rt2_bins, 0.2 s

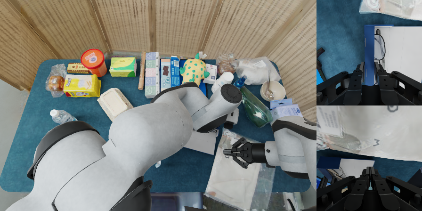R 368 -282 70, -1 69 -72, -100 -1 0, 1. L 492 -175 55, 0 0 -100, -99 12 0, 18. Camera 242 10 845, 36 5 -93, 15 -99 0

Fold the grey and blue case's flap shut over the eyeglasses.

0 128 128 128 128 128 128 255 128 138 145 129 128 136 254
